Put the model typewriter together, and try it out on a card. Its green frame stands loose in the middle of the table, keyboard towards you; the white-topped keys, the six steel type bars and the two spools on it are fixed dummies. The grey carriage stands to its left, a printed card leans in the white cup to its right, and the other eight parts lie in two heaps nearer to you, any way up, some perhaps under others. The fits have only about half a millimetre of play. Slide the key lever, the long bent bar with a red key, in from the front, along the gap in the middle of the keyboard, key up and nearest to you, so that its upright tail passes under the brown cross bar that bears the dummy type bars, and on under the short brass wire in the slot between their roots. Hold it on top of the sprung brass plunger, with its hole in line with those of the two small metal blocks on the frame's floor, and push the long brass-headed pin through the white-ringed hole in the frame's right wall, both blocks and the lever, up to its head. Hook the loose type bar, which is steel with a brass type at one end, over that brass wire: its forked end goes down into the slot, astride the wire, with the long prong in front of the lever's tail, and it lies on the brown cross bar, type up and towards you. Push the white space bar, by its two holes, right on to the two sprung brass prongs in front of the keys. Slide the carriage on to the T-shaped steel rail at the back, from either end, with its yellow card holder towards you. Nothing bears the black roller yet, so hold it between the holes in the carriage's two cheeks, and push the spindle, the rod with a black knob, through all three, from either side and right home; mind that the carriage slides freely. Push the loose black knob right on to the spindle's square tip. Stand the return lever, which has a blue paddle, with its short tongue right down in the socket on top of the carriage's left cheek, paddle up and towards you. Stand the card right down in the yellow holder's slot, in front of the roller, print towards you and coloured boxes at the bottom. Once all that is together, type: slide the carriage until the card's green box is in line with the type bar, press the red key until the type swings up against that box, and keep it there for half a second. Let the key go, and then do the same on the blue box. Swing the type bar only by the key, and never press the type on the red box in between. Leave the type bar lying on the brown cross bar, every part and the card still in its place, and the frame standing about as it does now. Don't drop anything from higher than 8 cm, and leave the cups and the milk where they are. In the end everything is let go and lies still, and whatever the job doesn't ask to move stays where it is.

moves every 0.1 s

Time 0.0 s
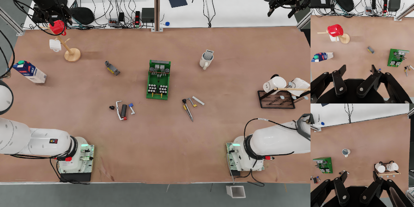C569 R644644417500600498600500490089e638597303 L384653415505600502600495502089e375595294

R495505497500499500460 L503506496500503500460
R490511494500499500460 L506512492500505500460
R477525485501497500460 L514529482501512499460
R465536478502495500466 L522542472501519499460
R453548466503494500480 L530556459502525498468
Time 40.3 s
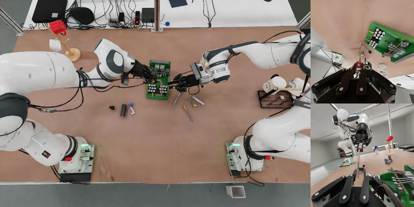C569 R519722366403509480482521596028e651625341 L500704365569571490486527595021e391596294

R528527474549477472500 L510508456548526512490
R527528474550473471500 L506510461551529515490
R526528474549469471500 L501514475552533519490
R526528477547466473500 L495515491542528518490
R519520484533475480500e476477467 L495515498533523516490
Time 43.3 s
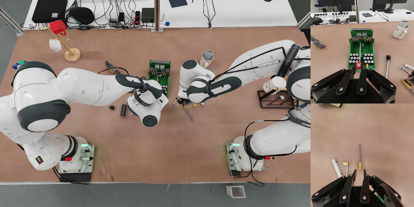C569 R548753347509597479410499457028e620606319 L500739362507571570600499490021e415608301

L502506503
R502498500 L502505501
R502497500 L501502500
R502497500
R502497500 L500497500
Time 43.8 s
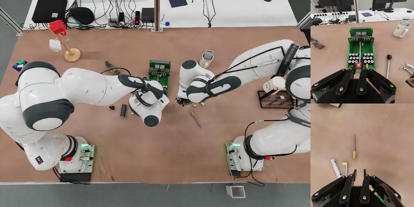C569 R548753347509597478410499457028e620607319 L501741362507571570599500490021e416609302

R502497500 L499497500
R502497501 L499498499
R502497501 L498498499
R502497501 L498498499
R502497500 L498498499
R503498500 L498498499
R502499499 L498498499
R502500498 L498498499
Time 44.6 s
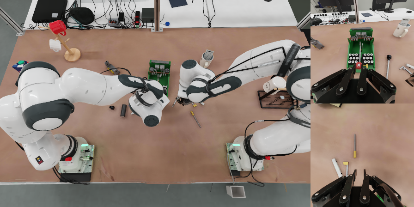C569 R548752348510597479410500457028e620606319 L501741362507571570599500490021e416609302

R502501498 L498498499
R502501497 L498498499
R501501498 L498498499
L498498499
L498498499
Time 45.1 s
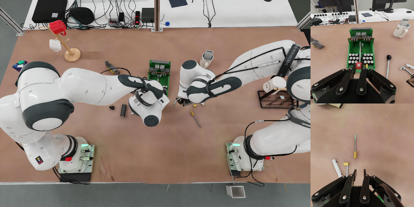C569 R549752347510597479410500457028e620606318 L501741362507571570599500490021e416609302

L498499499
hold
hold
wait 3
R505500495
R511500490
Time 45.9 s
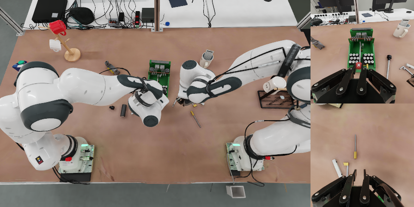C569 R549752347510597479410500457028e620606318 L500741362507571570599500490021e416609301

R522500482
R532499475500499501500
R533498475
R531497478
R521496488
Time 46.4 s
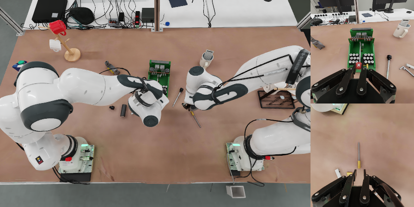C569 R559753338511597479410501457028e622601311 L500741362507571570600500490021e416609301

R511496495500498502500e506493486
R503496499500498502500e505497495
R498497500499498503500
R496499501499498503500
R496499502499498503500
